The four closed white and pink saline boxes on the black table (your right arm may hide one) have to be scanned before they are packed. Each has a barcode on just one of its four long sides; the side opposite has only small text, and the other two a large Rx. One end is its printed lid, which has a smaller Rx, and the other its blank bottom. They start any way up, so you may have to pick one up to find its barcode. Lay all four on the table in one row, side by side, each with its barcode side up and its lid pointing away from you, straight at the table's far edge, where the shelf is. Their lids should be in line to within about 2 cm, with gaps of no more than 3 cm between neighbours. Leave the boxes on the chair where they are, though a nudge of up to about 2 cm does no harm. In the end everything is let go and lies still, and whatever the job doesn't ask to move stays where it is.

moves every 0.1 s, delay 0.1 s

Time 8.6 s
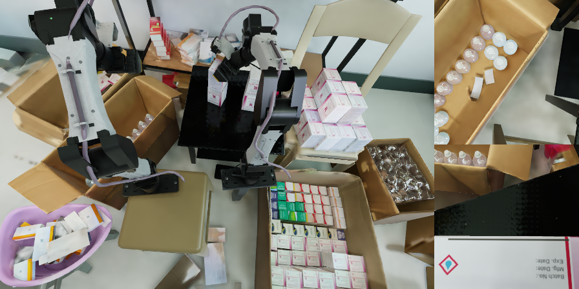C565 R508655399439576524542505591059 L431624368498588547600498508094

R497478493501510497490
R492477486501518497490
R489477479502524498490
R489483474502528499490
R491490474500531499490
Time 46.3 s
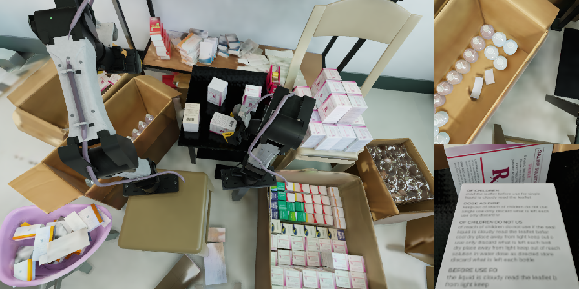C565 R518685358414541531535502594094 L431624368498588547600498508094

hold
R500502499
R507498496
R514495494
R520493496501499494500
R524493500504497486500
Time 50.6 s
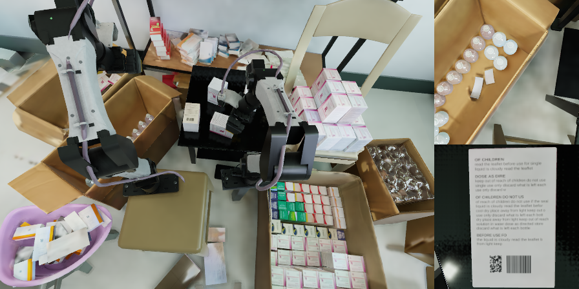C565 R522671356467594508535504594094 L431624368498588547600499508094

hold
R498505501
R496510502
R493517502499499500500
R491522502499498500500
R490526501
R491527500
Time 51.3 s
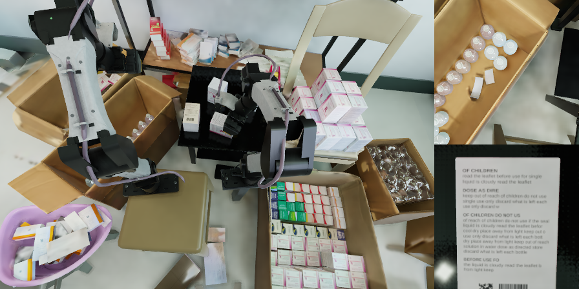C565 R518680358466594509532502595094 L431624368498588547600499508094

R492524499
R494520499
R495515499
R497511499
R498507499
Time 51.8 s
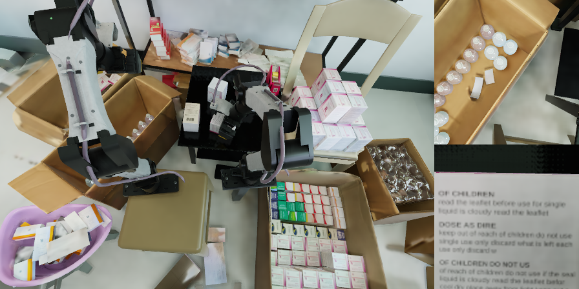C565 R516687358467594508532503595094 L431624368498588547600499508094

R499505500
R499502500500501500460
R500501500500501500460
R500500500500501500460
R500500500500500500460
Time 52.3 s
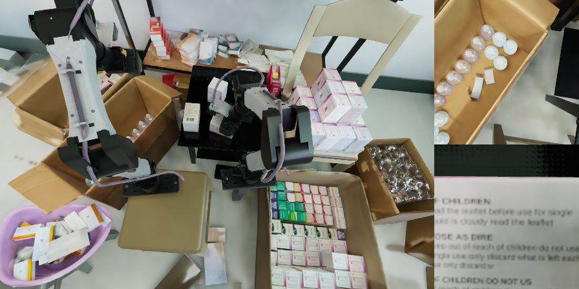C565 R516688358467594508533504594055 L431624368498588547600499508094

R500500500500500500460
R500500500500500500460
R500500500500500500460
R500493500
R500486500
R499480503501505500490
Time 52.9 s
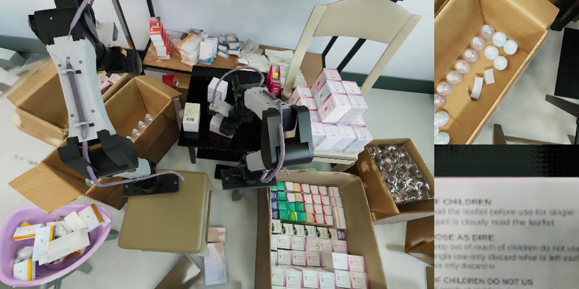C565 R516688357467594507533505594054 L431624368498588547600499508094

R497475507502509500490
R495475513504516500490
R493477515505522500490
R493480514504526500490
R494483514503528501490
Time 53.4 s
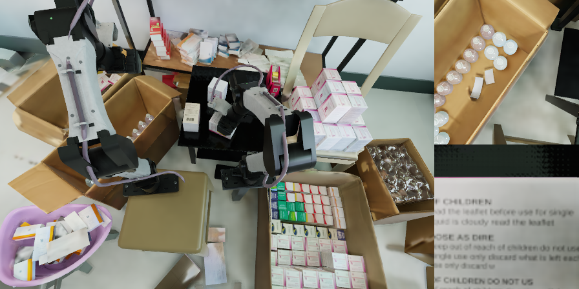C565 R514684356471595510548506587054 L431624368498588547600499508094

R495484514504529501490
R495485513503530500490
R495486512503530500490
R496487512503531500490
R496486514504531500490
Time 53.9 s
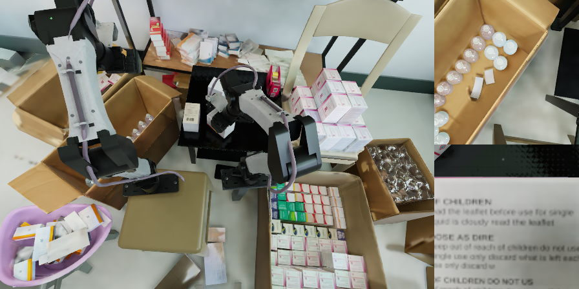C565 R512683358479596519576504565054 L431624368498588547600499508094

R496486514504531500490
R496485515505531501490
R496483516505531501490
R495482517506531500490
R494482518506531500490
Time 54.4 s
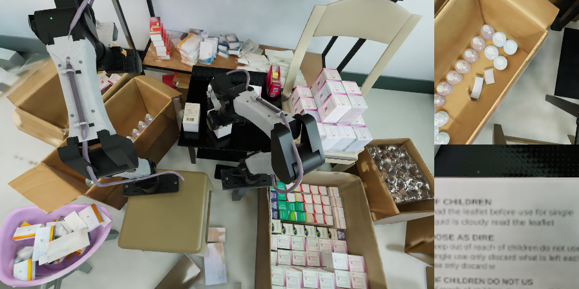C565 R510683358487596524592503539054 L431624368498588547600499508094

R495483517505531500490
R497483516505532500490
R497484516505529500490
R496485516506526500490
R497490514506522500490
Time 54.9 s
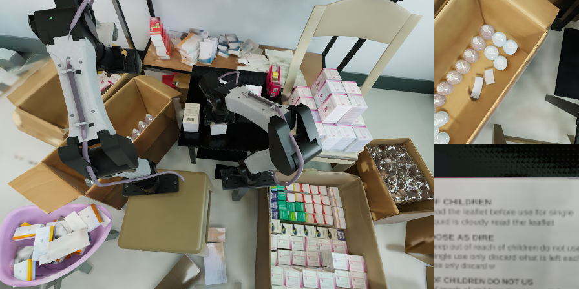C565 R508682360499597526600500504054 L431624368498588547600499508094

R498494513505517500490
R499493512505512500490
R498494512506508501490
R497494512506505501490
R498497510505503500490
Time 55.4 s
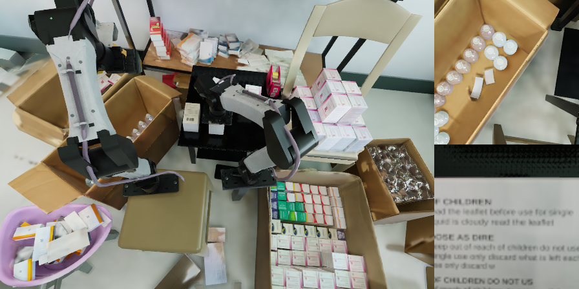C565 R507683361501596527600501492054 L431624368498588547600499508094

R501498508504502499490
R501499507503501499490
R503501505503501499490
R503501504503501498490
R503499504502501498490
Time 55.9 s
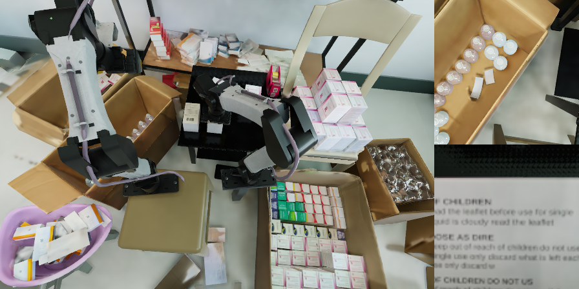C565 R507684362501596528600502491054 L431624368498588547600499508094

R503497505503501498490
R502496505503501499490
R502495505503501499490
R502496505503501499490
R502496505503501499490
R502496505503501499490
R502496505503501499490
R502496505503501499490
R502496504
R502496504
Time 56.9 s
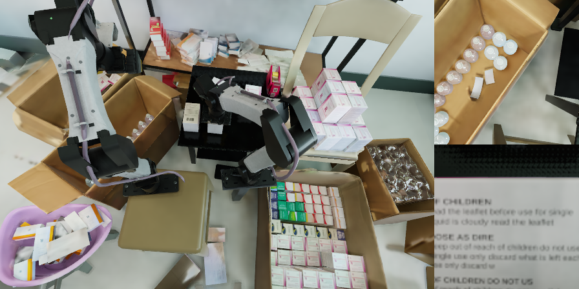C565 R507684362502596529600500491054 L431624368498588547600499508094

R501496503
R500496503
R499496502
R499496502
R500497503
R500497502
R500496502
R500497502
R500497502
R499497502
R499497502
R500497502
R500497502
R500501502
R500505502
R500510500
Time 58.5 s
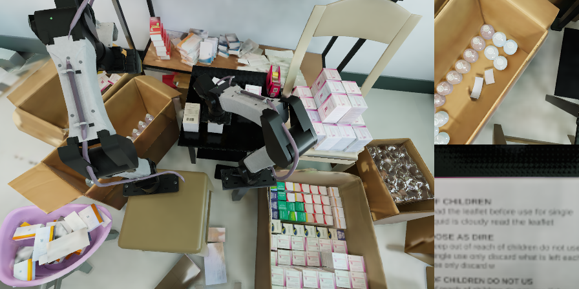C565 R507685363502595531600501490054 L431624368498588547600499508094

R501513499
R502512499
R502510498
R501505499499500499521
R501503499499500499521
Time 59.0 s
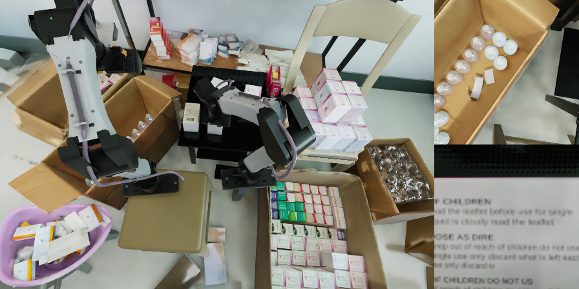C565 R507688363502595531600501490065 L431624368498588547600499508094

R501503499499500499518
R501502499
R501502498
R501502498
R501495496
R500487493
R500474490
R496460493
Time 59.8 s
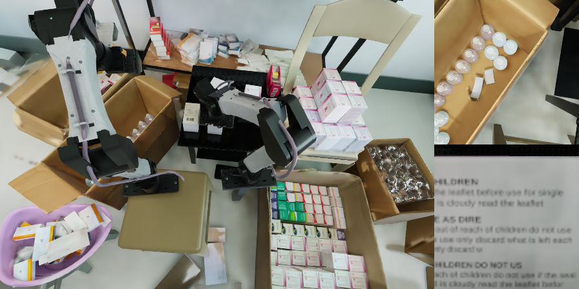C565 R509686359505596527600497491074 L431624368498588547600499508094

R506449505508500503500
R520446513512501503500
R532456518514500501520
R537467522514499499520
R538476521512497497510
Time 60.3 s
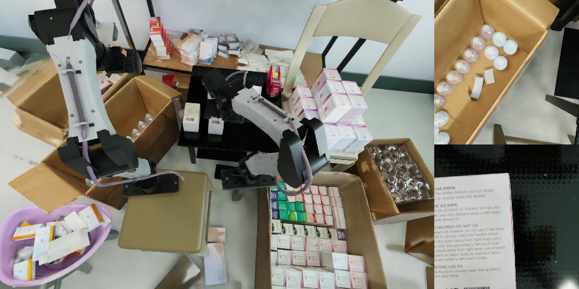C565 R519670363504591541599503485094 L431624368498588547600499508094

R527485515508495497500
R527489512506494496500
R530491512506494496500
R535490514508495497500
R524493508505494498500
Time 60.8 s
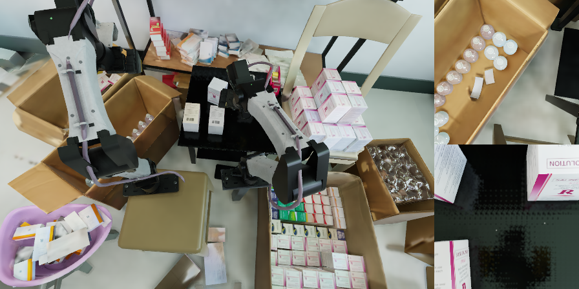C565 R532664370508585553598502483094 L431624368498588547600499508094

R521495508504492498500
R521496510505493498500
R521495510505493499500
R514501509503493499500
R507507509502493500500
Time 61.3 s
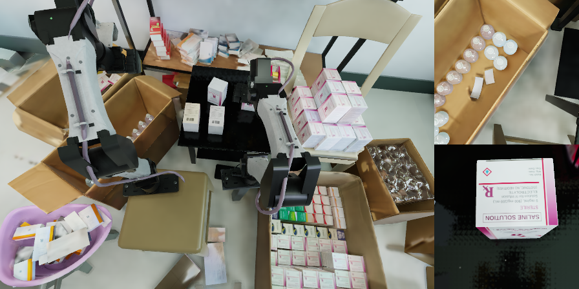C565 R543661376510579561599500483094 L431624368498588547600499508094

R503511508500493500500
R501511505498494500500
R499510504498495500500
R498510504499496501500
R499511503499497501500
